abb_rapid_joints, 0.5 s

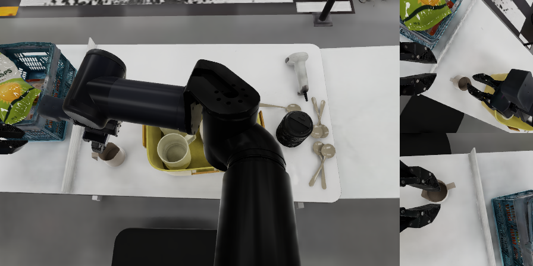R joints -71 -7 88 -84 -68 66 -1, 391 124 127, 8 33 -94, 98 -22 0, 26. L joints -70 93 -83 -129 51 40 -31, 360 296 240, 24 -43 -87, -88 -47 -1, 20. Camera 141 -202 845, 35 5 -94, -1 -100 -5
T_ROB_R: MoveAbsJ [-71.3,-7.0,88.2,-84.0,-67.7,66.2,-1.3], vmax, fine, tool0;
T_ROB_R: g_MoveTo 26.1;
T_ROB_L: MoveAbsJ [-70.3,93.1,-83.1,-128.9,51.4,40.4,-30.8], vmax, fine, tool0;
T_ROB_L: g_MoveTo 20.1;

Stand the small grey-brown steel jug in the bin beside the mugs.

T_ROB_R: MoveAbsJ [-70.6,-6.5,89.2,-82.9,-66.7,64.9,-0.6], vmax, fine, tool0;
T_ROB_R: g_MoveTo 24.9;
T_ROB_L: MoveAbsJ [-70.5,93.1,-83.0,-129.0,51.6,40.4,-30.9], vmax, fine, tool0;
T_ROB_L: g_MoveTo 19.6;
